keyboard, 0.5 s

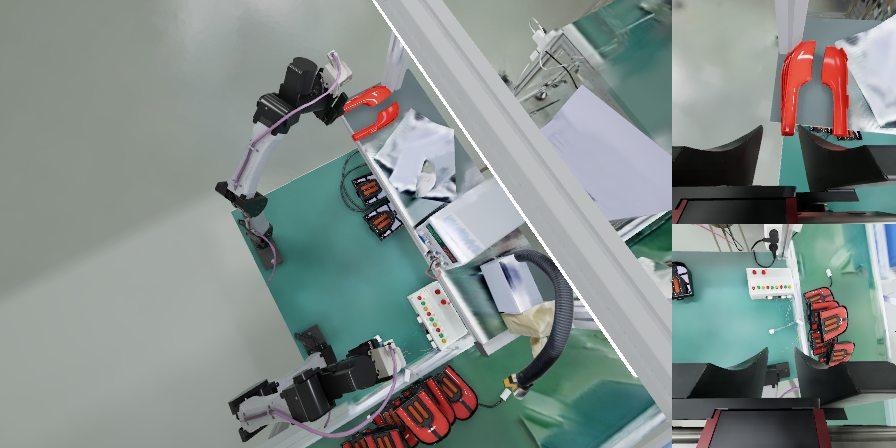R 104 912 -135, 73 66 17, 36 -16 -92, 41. L 3 856 552, 68 53 50, 57 5 -82, 56. Camera 1252, 0 97 23, 100 0 0

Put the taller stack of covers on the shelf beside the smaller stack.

L> a34 r8 s21 e1
